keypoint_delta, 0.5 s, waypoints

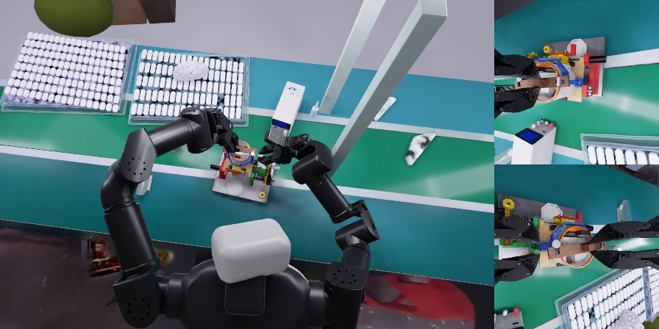R 51 1204 465, -58 79 18, 26 -3 97, 18. L -47 1157 486, 31 95 -2, 18 -4 98, 12. Camera 1389, 0 94 34, 100 0 0

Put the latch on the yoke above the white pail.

R500500500499500496501500504 L501502498494501483496500507
